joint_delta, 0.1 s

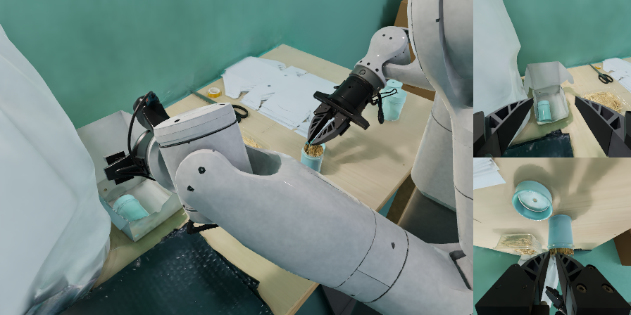R joints -111 -71 89 -109 163 -7 -73, 271 -49 82, 15 81 -57, -98 18 0, 10. L joints 115 -83 -126 -133 9 48 -56, 365 313 222, 80 -21 -57, -26 -97 0, 80. Camera -36 539 616, 49 -54 -68, -74 -68 0

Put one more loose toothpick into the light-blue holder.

R500494503500496500497498
